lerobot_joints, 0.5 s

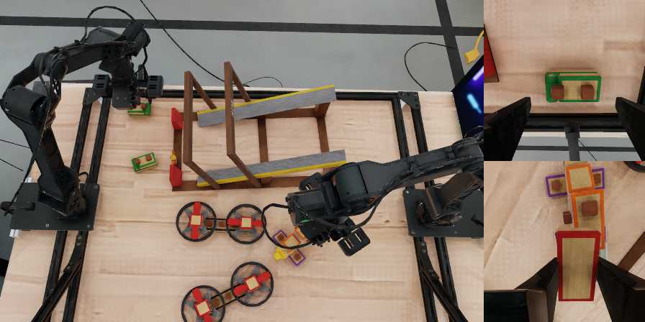R joints 12 96 79 -73 1 -21, -57 -169 153, 0 0 -100, 85 53 0, 31. L joints 67 107 73 -56 1 157, 308 328 71, 0 0 -100, 0 100 0, 77. Camera -289 24 1029, 40 0 -92, 2 -100 1
{"right_j1.pos": 12.0, "right_j2.pos": 95.7, "right_j3.pos": 79.2, "right_j4.pos": -73.2, "right_j5.pos": 0.8, "right_j6.pos": -20.8, "right_grip.pos": 39, "left_j1.pos": 67.0, "left_j2.pos": 107.4, "left_j3.pos": 72.9, "left_j4.pos": -55.9, "left_j5.pos": 0.6, "left_j6.pos": 157.4, "left_grip.pos": 97}

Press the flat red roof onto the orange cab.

{"right_j1.pos": 6.9, "right_j2.pos": 99.0, "right_j3.pos": 83.9, "right_j4.pos": -74.6, "right_j5.pos": 0.8, "right_j6.pos": -31.1, "right_grip.pos": 15, "left_j1.pos": 67.0, "left_j2.pos": 107.4, "left_j3.pos": 72.9, "left_j4.pos": -55.9, "left_j5.pos": 0.6, "left_j6.pos": 157.4, "left_grip.pos": 98}
